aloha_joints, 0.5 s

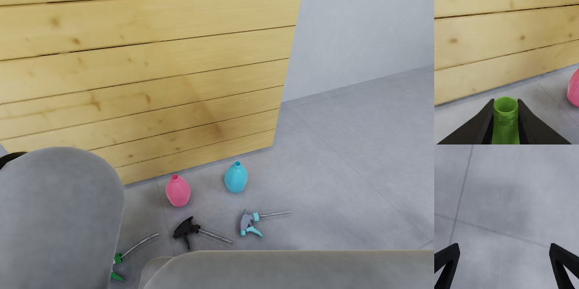R joints -10 44 36 -34 20 50 -19, 260 -682 68, 18 -22 -96, -78 -62 0, 89. L joints -7 81 -72 -86 64 -68 7, 346 419 183, 97 -6 -22, -7 -100 -1, 22. Torso joints 16. Base. Camera 64 62 732, 70 -1 -71, -1 -100 0
[-0.118, 1.411, -1.258, -1.500, 1.111, -1.195, 0.120, 0.25, -0.174, 0.770, 0.621, -0.597, 0.344, 0.866, -0.340, 0.99, 0.016, 0.000, 0.000, 0.000]

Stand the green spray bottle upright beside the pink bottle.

[-0.020, 1.182, -1.037, -1.307, 1.059, -1.279, 0.031, 0.17, -0.174, 0.770, 0.621, -0.597, 0.344, 0.866, -0.340, 0.99, 0.016, 0.000, 0.000, -0.001]
